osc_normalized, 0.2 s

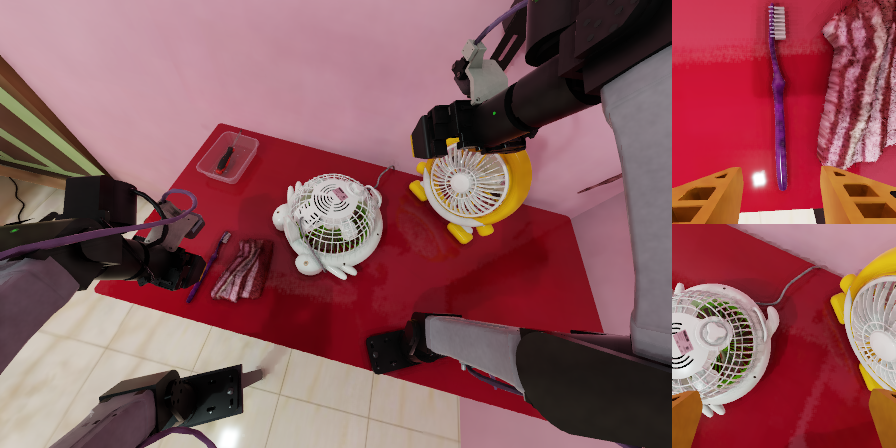R 280 -277 308, 48 1 -88, 0 -100 -1, 93. L 232 206 92, 26 -15 -95, -48 -88 1, 40. Camera 25 -7 568, 46 -19 -87, -20 -97 10

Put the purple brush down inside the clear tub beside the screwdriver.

[0.000, 0.000, 0.000, 0.000, 0.000, 0.000, -1.00, 0.035, -0.016, -0.159, -0.001, 0.005, 0.009, 0.30]
